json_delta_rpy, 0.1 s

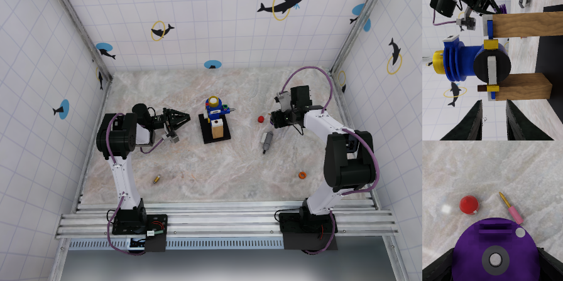R 410 -244 90, 53 21 -82, 32 -95 -4, 64. L 405 137 114, 17 -99 -1, 3 2 -100, 20. Camera -174 2 945, 49 4 -87, 0 -100 -4

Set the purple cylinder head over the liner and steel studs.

{"right": {"position": {"x": -0.8, "y": 22.8, "z": 13.8}, "rotation": {"roll": -0.4, "pitch": -0.1, "yaw": -0.4}, "grip": 0.57}, "left": {"grip": 0.20}}
